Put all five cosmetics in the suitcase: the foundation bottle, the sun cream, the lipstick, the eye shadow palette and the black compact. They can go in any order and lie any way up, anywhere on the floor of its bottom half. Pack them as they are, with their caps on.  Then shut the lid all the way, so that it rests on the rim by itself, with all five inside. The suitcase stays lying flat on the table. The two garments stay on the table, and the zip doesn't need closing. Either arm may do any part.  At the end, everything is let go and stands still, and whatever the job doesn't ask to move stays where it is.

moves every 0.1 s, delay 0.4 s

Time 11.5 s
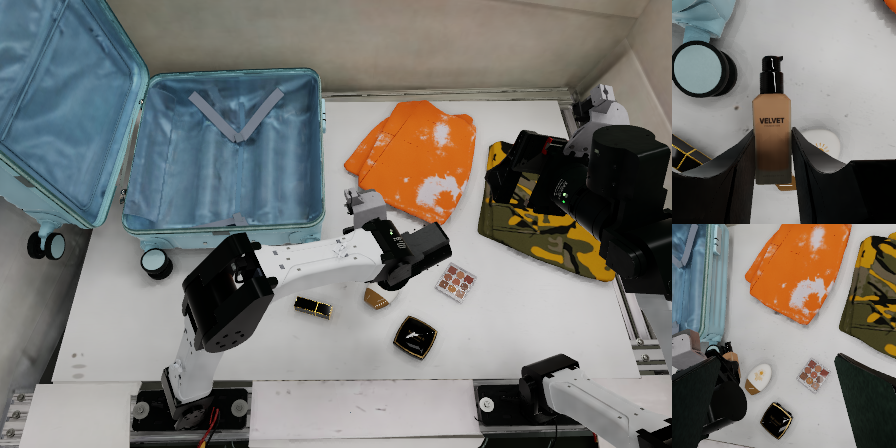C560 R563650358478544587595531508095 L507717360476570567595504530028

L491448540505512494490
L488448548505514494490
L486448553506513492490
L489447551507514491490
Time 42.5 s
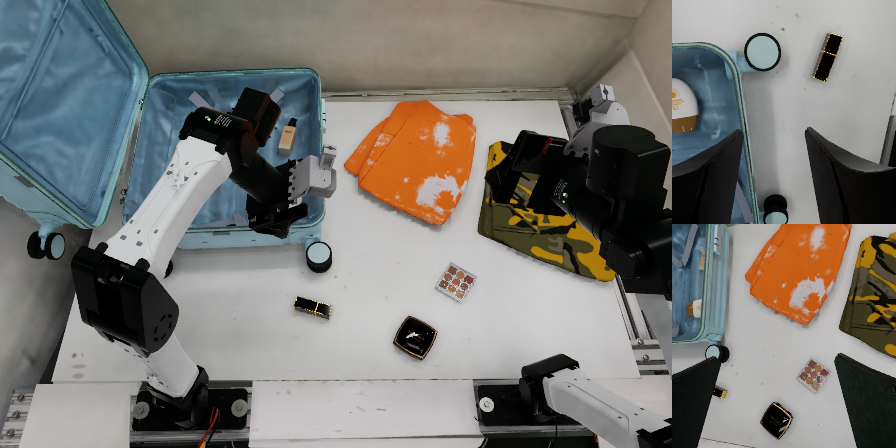C560 R563650358478544587595531509095 L475689361547588500499500400053

L508520488506503500500
L510523491507504500500
L511533487505505501500
L509526490505504501500
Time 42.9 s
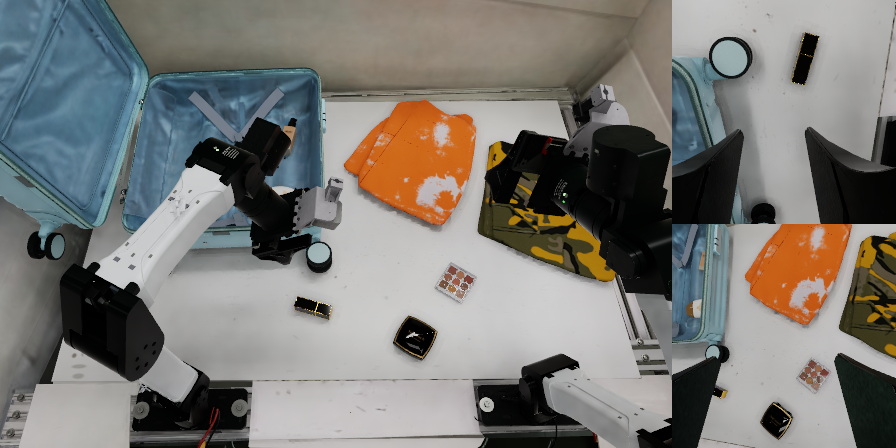C560 R563650358478544587595531509095 L476695352545589497495499400053

L511526495505504500500
L512527498506505499500
L513533496505507500500
L511528497505506500500
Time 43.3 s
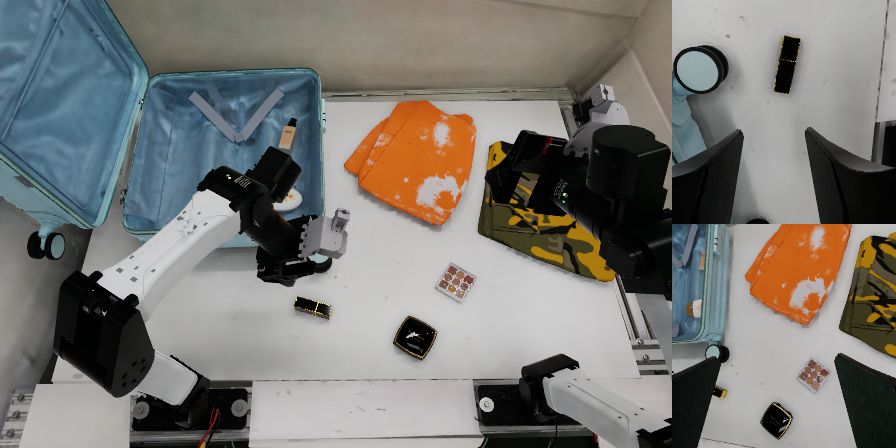C560 R563650358478544587595531509095 L478703346544590495490499401053

L512525501505506500500
L511523503505506500500
L511524503504506501500
L509522502504506501500
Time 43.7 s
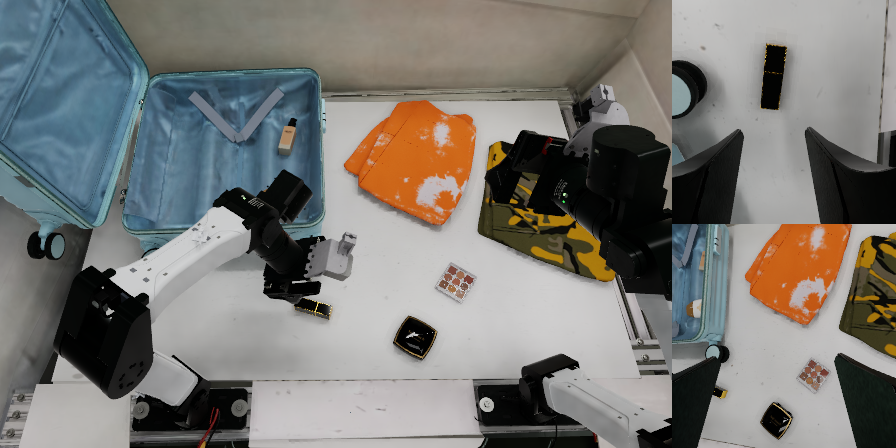C560 R563650358478544587595531509095 L480714342542590491483498401053

L508518502504506501500
L507514502504505501500
L506513502504505501500
L505513502503504501500
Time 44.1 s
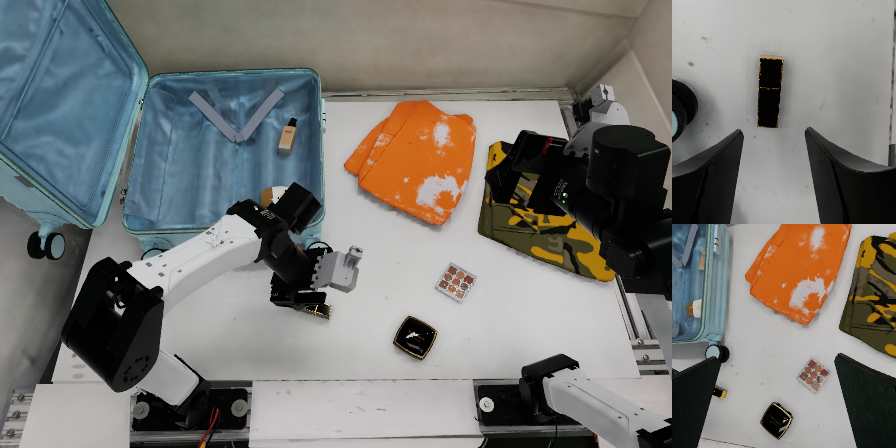C560 R563650358478544587595531509095 L482721341541591489479498402053

L504513501503504501500
L504513500503504501500
L504510500503504501500
L503507500503503501500
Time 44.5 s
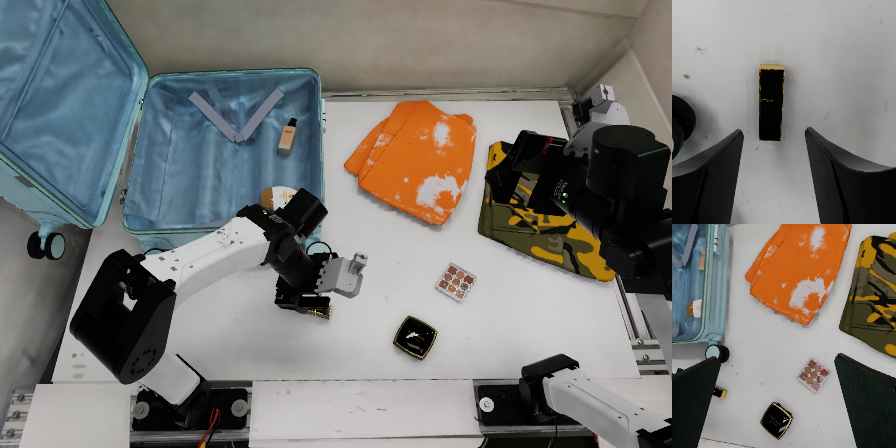C560 R563650358478544587595531509095 L484724341540591488476498403053

L503505501503503500500
L502504501503502500500
L502504501503502500500
L502504500503502501500
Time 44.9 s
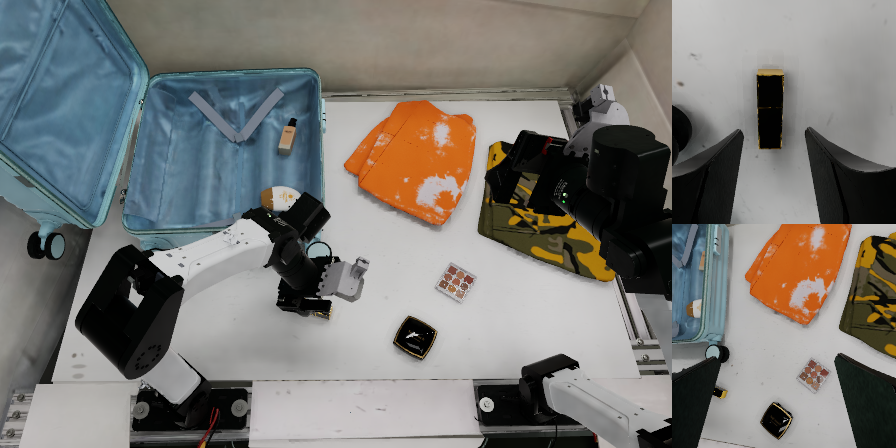C560 R563650358478544587595531509095 L484727341539591487474497403052

L501503500503502501500
hold
hold
hold
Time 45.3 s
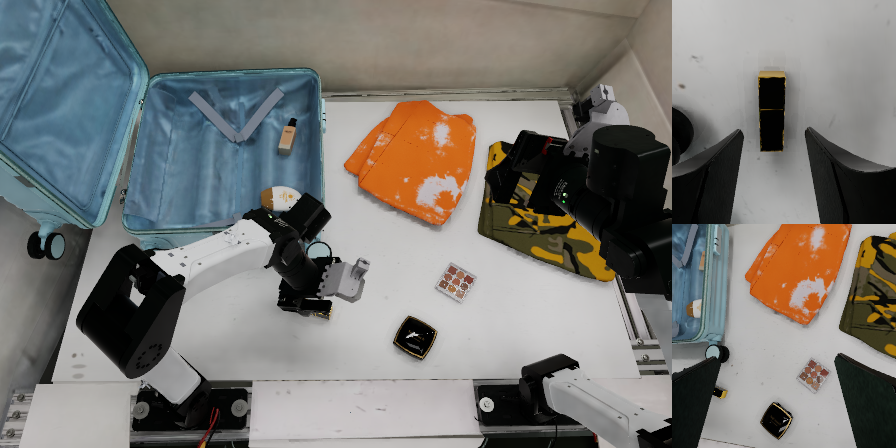C560 R563650358478544587595531509095 L485727341539591488473498404053

hold
hold
hold
hold
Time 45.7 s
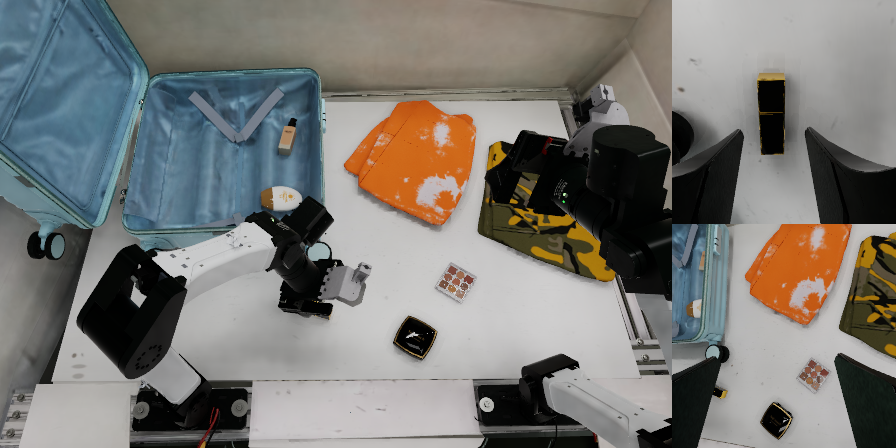C560 R563650358478544587595531509095 L485728341538592489472500404053

L503506499500501500500
L505513499500503500500
L507519498
L507522499
L506518499
L506512501
L505507502
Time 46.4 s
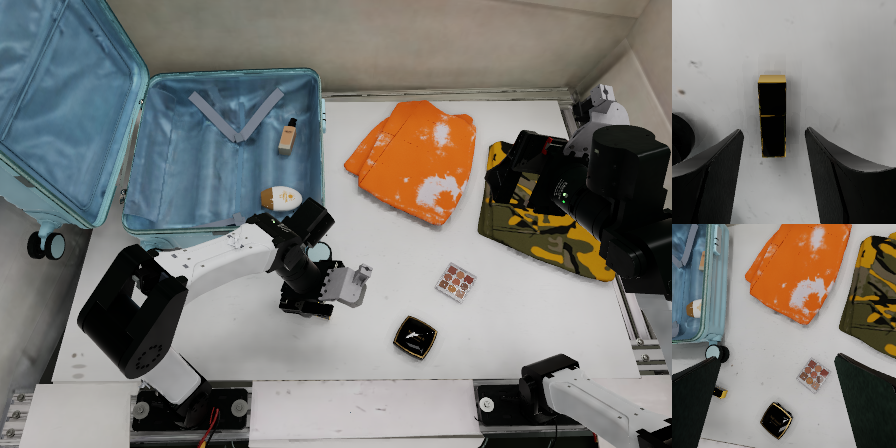C560 R563650358478544587595531509095 L485729341538592489471501404053

L504504502
L502504501
L500503500
L500503499
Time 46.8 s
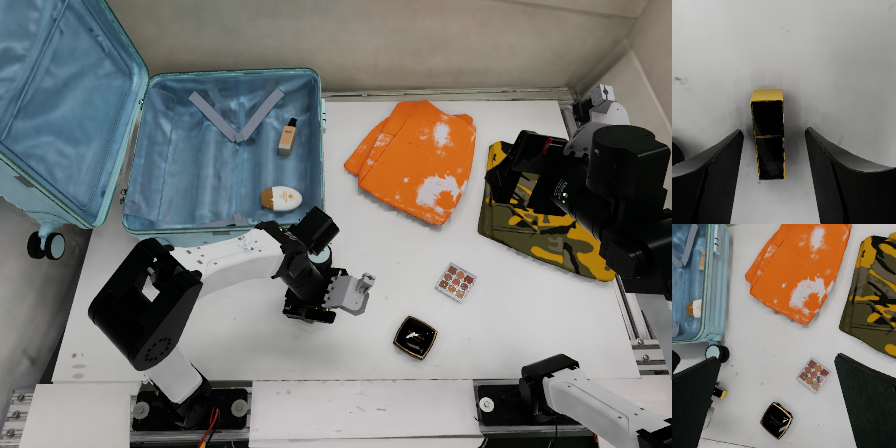C560 R563650358478544587595531509095 L487734340538592488468501405052

L500503499
L500503499498499500460
L500502499498499500460
L500501500499499500460
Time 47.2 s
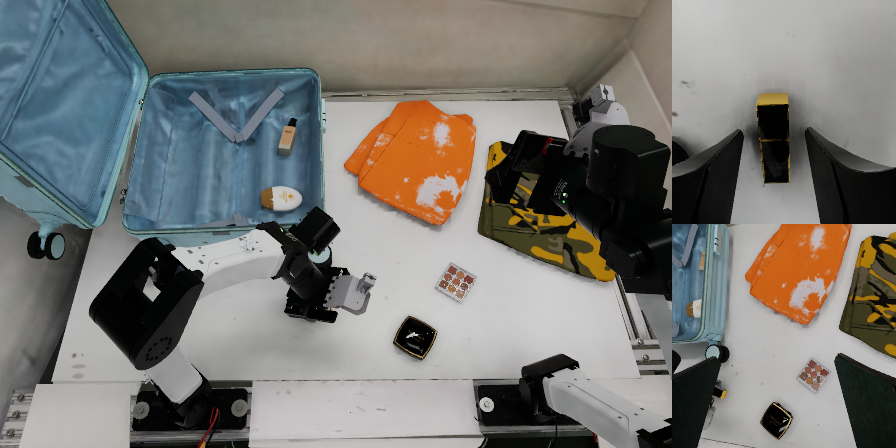C560 R563650358478544587595531509095 L487735340539592489468502405052

L500500500499499500479
L500500500499499500479
L500500500499499500479
L498488500
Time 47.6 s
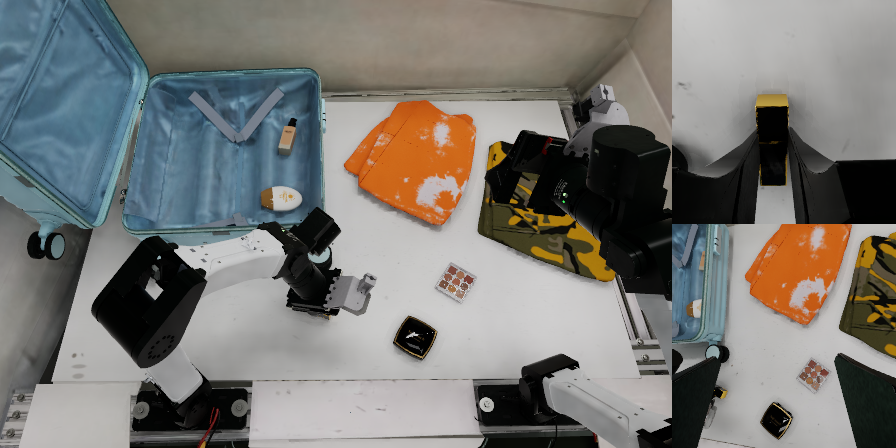C560 R563650358478544587595531509095 L487735340538592488468501405022

L496475501
L493454502
L493432505
L495439506502500497490
L494458502502501498490
L492482494
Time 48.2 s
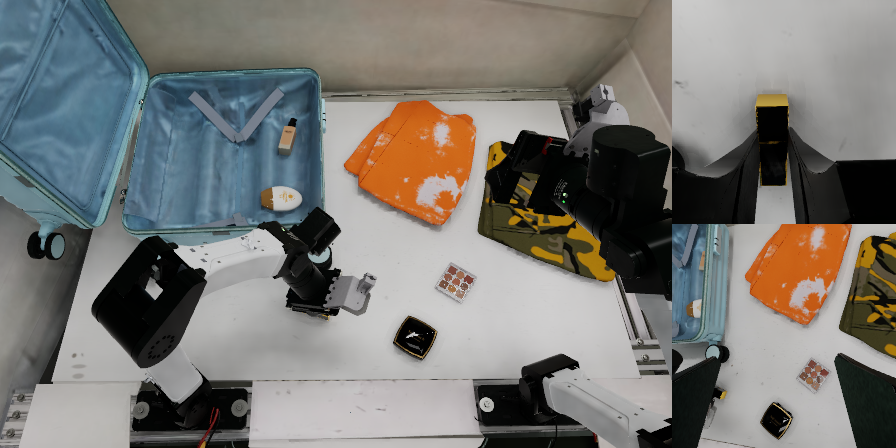C560 R563650358478544587595531509095 L487734340537592487469499405022

L493493494498502501490
L496493498
L498492500
L499492501
